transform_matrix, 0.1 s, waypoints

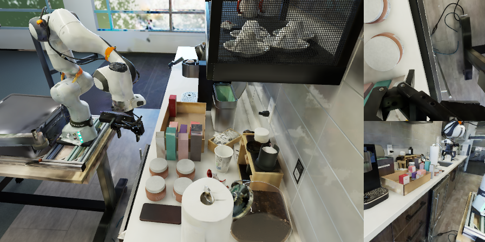R 391 -291 196, 0 0 -100, -99 17 1, 87. Camera 729 -1108 862, -10 83 -55, 99 12 0
matrix: -0.166 -0.986 -0.005 0.391 -0.986 0.166 0.001 -0.291 0.000 0.005 -1.000 0.196; gripper: 0.087

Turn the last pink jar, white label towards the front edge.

done
